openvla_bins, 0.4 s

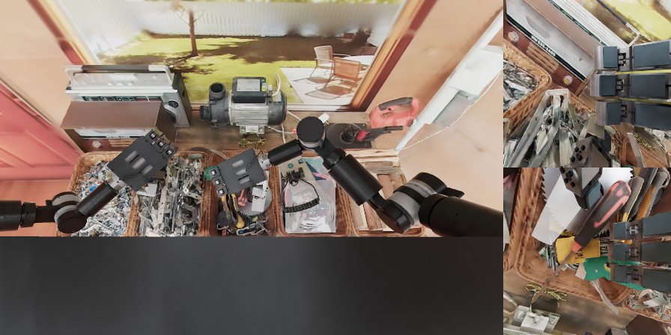R -24 69 836, 24 8 97, 93 26 -26, 44, tips -112 -62 133, -110 -113 134, -86 -132 134, -63 -152 127. L -292 -26 795, -27 -6 96, 15 -99 -1, 0, tips -114 76 122, -83 77 102, -58 93 106, -37 112 100. Base. Head 0 63. Camera 864, 1 -45 -89

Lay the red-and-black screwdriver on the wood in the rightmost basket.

128 131 133 128 128 128 97 128 128 128 128 128 128 128 128 128 128 128 128 125 129 137 128 129 128 0 128 128 128 128 128 128 128 128 128 128 128 128 128 128 128 128 128
